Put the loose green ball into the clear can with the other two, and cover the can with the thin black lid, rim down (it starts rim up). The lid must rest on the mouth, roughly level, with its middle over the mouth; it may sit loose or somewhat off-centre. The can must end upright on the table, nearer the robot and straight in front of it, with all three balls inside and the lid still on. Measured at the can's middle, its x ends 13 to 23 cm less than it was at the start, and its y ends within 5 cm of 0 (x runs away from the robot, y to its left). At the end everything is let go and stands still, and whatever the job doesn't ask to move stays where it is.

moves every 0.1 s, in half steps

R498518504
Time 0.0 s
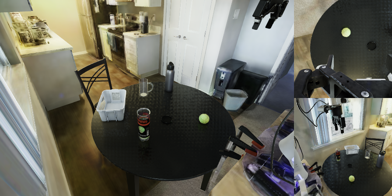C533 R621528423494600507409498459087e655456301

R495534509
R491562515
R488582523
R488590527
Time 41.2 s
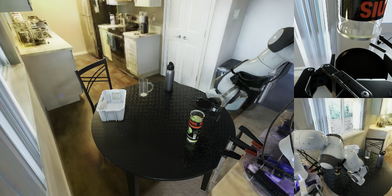C533 R575622416429469437566500425081e657542410

hold
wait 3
R493508493
R487516487
R476522476
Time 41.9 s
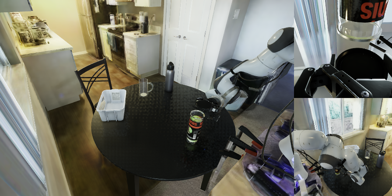C533 R575622415429469437567499426081e657543410

R467530469
R458530464
R456528464e498510498
R457522466e504506498
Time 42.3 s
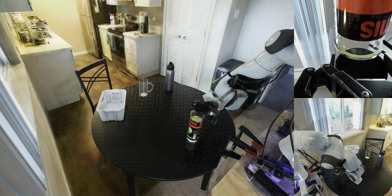C533 R571625411430468436568499426081e655544410

R459514470504504498490
R468510475506504495490
R474508478507504493490
R483510486511504491490
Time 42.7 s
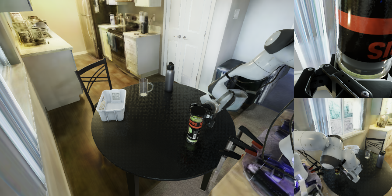C533 R565626407430469436568499426081e655545410

R489510489515504489490e522466500
R493512493517502486490e526462500
R497512494517502484490
R502514496515504485490
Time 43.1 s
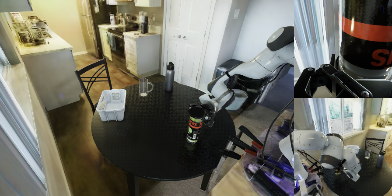C533 R563628405429475435568500426081e656543410

R504516496513502485490
R506514497509502489490
R508510501507502491490e526490494
R513508505505502493490e529496493
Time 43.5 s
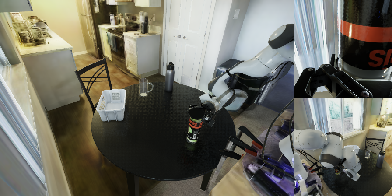C533 R563630405428481433568501426081e657540410

R515502511504502496490
R511502511502504496490
R509502511499504494490
R509500511497502494490
